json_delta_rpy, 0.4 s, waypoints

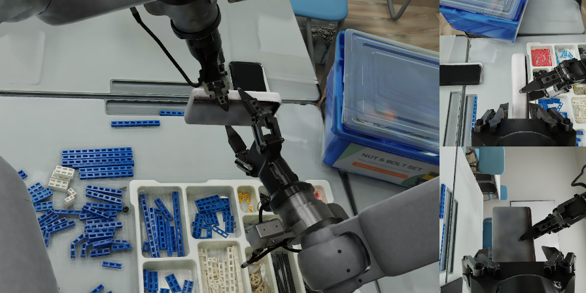R 558 -65 193, 94 34 0, 0 0 100, 88. L 565 -47 207, -1 -43 -90, -100 2 0, 33. Camera 9 196 864, 55 -27 -79, -15 -96 22

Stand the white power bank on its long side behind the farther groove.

{"right": {"position": {"x": -33.4, "y": -18.4, "z": -6.2}, "rotation": {"roll": 1.8, "pitch": 2.0, "yaw": -1.7}}, "left": {"position": {"x": 5.2, "y": 2.4, "z": -2.5}, "rotation": {"roll": 0.0, "pitch": -0.5, "yaw": 0.0}, "grip": 0.00}}
